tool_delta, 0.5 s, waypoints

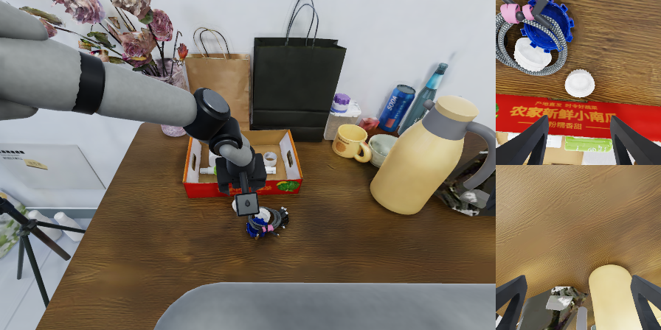R 400 290 187, 0 100 0, -86 0 50, 89. L -14 458 367, -2 99 13, -99 0 -16, 53. Base. Camera 554, 1 71 70, 100 -1 0

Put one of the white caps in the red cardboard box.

R500500500 L506499516501501500501 B500500500
